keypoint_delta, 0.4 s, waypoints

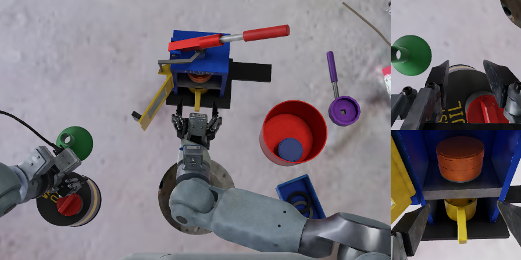R 7 1194 310, 5 47 88, 100 0 -6, 76. L -271 1148 123, 31 93 20, 66 -6 -75, 39. Camera 1329, 0 98 19, 100 0 0

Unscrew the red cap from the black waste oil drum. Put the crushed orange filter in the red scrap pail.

R500500500495500500504500500 L493469438455519481432511470
